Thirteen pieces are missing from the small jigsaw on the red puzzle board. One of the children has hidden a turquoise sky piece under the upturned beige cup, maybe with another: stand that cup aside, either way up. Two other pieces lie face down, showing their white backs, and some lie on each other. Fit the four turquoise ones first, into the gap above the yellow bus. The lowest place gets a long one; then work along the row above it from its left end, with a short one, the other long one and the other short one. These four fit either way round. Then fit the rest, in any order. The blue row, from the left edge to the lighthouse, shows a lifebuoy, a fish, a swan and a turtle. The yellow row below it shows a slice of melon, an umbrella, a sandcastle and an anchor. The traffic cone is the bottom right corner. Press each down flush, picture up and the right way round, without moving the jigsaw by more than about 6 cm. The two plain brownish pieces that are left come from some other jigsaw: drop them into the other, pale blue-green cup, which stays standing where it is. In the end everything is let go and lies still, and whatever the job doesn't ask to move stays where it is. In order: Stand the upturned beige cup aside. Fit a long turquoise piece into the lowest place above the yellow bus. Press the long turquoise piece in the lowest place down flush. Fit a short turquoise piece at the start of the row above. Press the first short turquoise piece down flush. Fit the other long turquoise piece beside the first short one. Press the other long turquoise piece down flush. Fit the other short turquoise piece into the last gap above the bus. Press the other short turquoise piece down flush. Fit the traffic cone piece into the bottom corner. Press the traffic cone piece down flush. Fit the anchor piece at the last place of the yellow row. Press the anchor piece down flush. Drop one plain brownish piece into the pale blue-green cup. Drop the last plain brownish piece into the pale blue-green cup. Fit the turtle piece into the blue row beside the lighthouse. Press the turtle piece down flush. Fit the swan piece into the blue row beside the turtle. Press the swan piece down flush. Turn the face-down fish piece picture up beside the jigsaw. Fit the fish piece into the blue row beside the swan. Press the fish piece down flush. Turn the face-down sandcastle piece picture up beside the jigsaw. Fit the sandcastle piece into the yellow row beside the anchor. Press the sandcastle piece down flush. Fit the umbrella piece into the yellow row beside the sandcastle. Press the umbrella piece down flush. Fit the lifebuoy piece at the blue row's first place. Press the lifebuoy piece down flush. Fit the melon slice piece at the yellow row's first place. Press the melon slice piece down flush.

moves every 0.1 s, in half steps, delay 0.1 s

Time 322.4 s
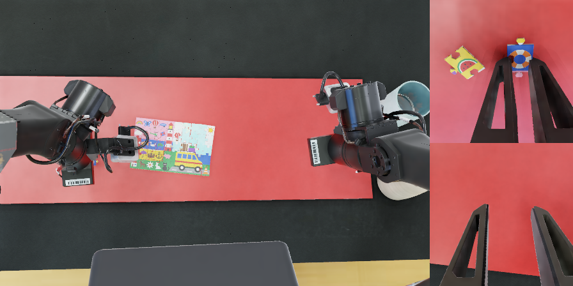C578 R566694289496597525598499519030 L457710281501600500510500401013

L502490502
L502492502
L502492502
L501492504
L501492504
L502494502
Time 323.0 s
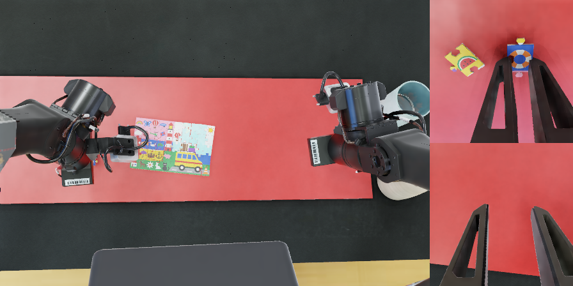C578 R566694289496597525598499519030 L457709281500600500510500401013

L502496502
hold
hold
hold
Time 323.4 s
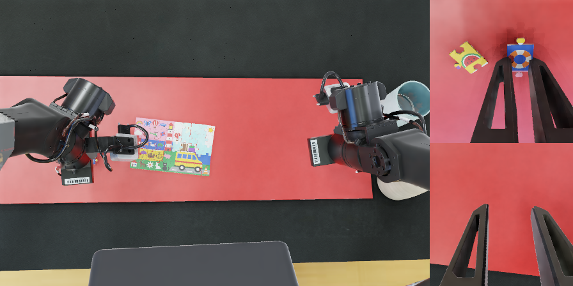C578 R566694289496597525598499519030 L457709281501600500510500401013

L502490500500508500500
L505482503500518500500
L520486510502552498500
L531494517502582498500
L537500518500598500500
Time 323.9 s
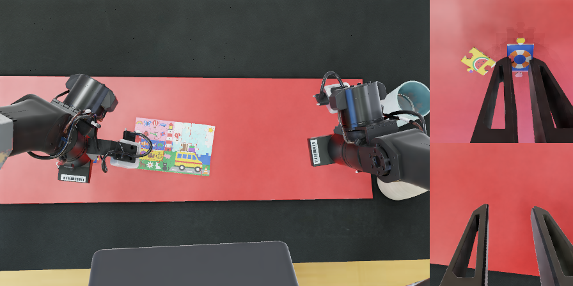C578 R566694289496597525598499519030 L459706283501600501483501402013

L539506517498602502500
L541508517498604502500
L541508519498604500500
L541508519498604500500
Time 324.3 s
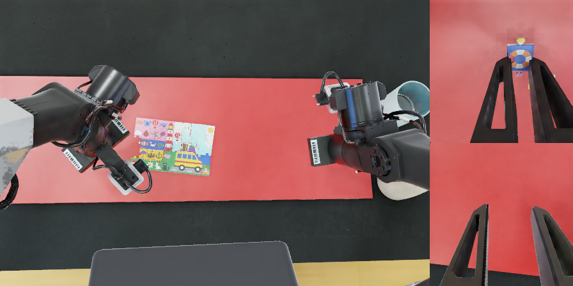C578 R566694289496597525598499519030 L466705287501600501419502441013

L541508517500602500500
L534508513500578502500
L525508509498554502500
L521512507498528502500
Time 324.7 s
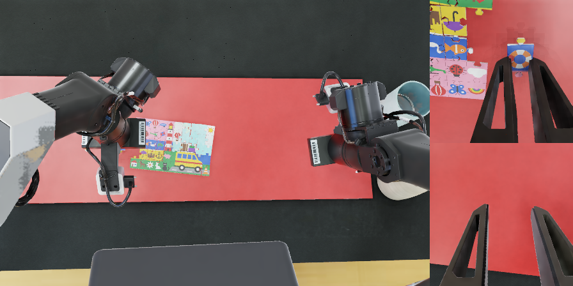C578 R566694289496597525598499519030 L473705290501600502400501502013

L520516504498508500500
L520518502
L518518504
L514516503
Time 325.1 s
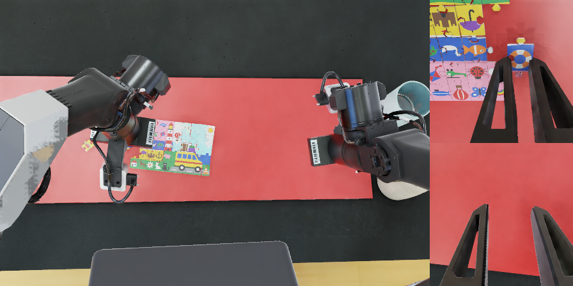C578 R566694289496597525598499519030 L477707292501600502401501510013

L508512500
L503508497
L503506497
L501506496
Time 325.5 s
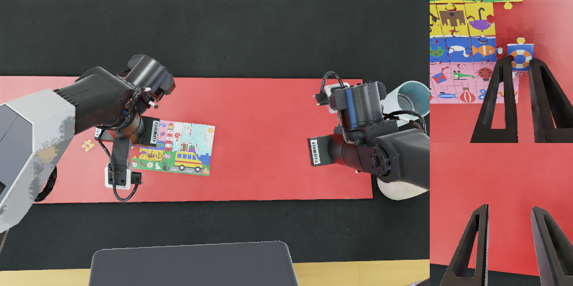C578 R566694289496597525598499519030 L478708292501600501401501510013

L500506498
L500504498
L500504498
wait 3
L506504499
L512506501
L512504503
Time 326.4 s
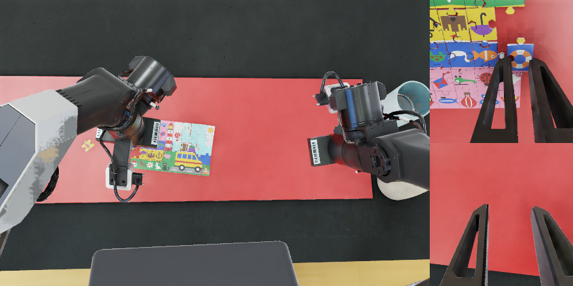C578 R566694289496597525598499519030 L479709292501600501401501510013

L504502501
hold
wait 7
L500494500
L500486502
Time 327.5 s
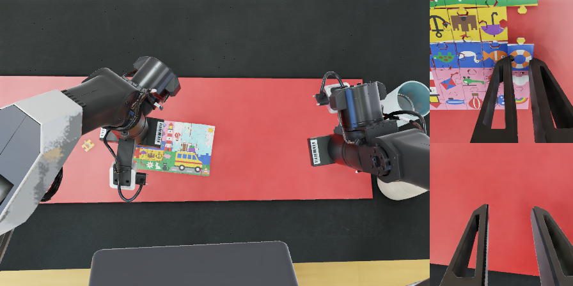C578 R566694289496597525598499519030 L480709292501600501401501511013

L489488496
L479492493500498500500
L483496494
L492496500
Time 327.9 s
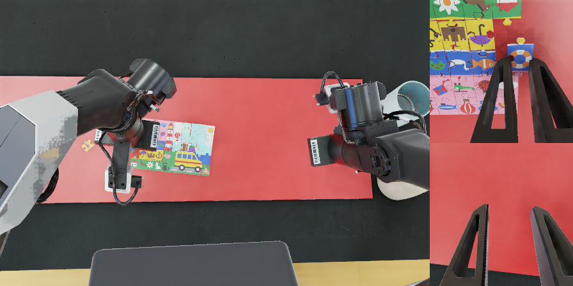C578 R566694289496597525598499519030 L477708290499600499401500510013

L505502505
L511506506
L515508507
L515510505
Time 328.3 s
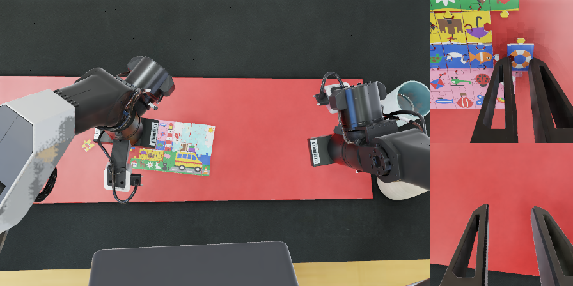C578 R566694289496597525598499519030 L478708292500600500400500509013

L510508502
L504504501
hold
hold
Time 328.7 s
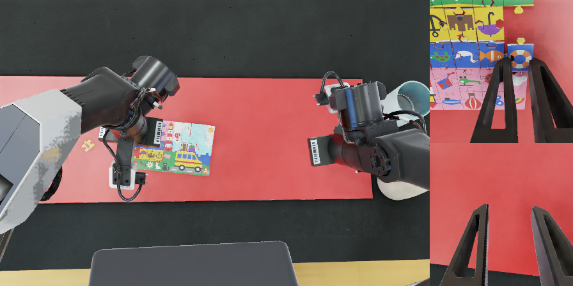C578 R566694289496597525598499519030 L479709292501600500400500509013

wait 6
L500494500
L500486500
L491488496
L483494492
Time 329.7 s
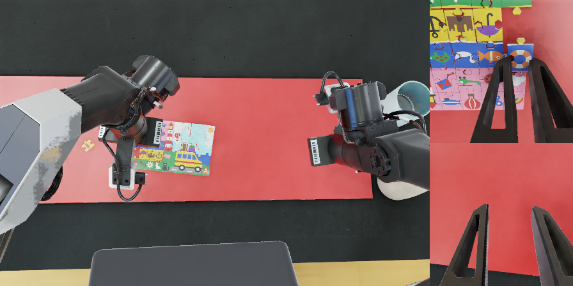C578 R566694289496597525598499519030 L479709292500600499400500510013

L485496493
L492494500
L505498507
L510504508
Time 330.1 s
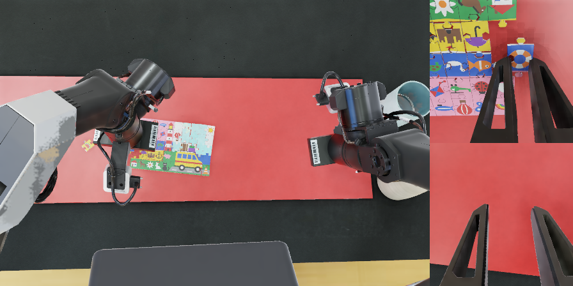C578 R566694289496597525598499519030 L477708290500600499401500510013

L512508509
L513512507
L508508502
L504502501
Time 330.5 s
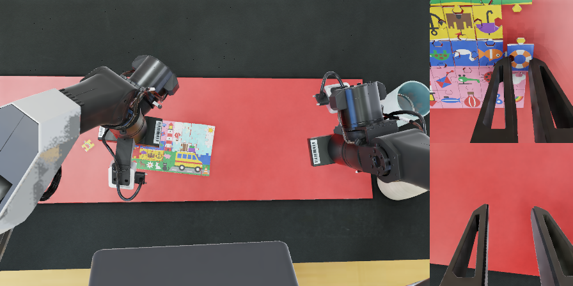C578 R566694289496597525598499519030 L479709292501600500400501510013

L500500500
hold
hold
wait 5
L500500500500500500514
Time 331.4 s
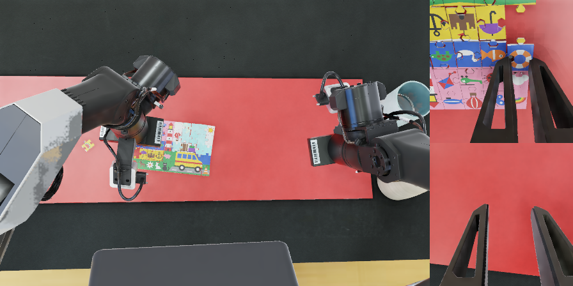C578 R566694289496597525598499519030 L479709292500600500400500510013

L500500500500500500505
hold
hold
hold
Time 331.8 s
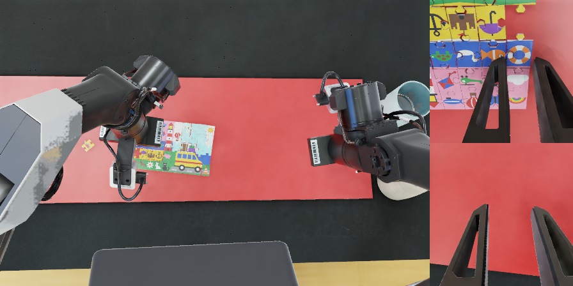C578 R566694289496597525598499519030 L479709292500600500400500510019

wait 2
L502498500
L502496500
L502494502
L502494502502500498500
L502496502
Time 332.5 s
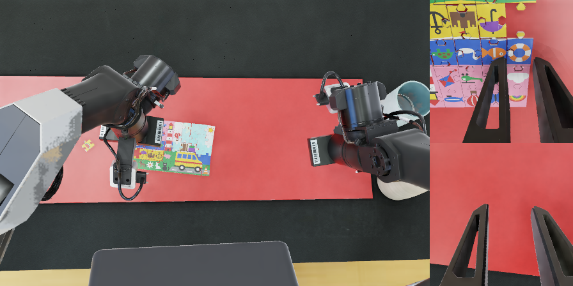C578 R566694289496597525598499519030 L479709292500600500400500510019

hold
hold
hold
hold
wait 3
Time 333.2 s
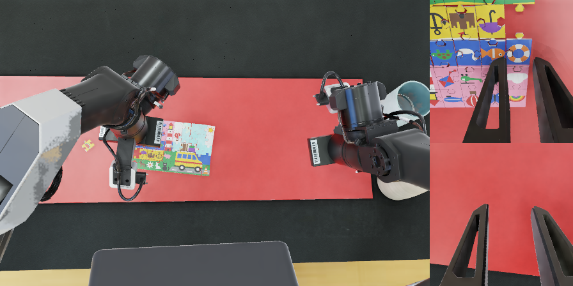C578 R566694289496597525598499519030 L479709292501600500400500510019

L501500496500500500487
L502500492500500500487
L502506492498500502495
L499512494
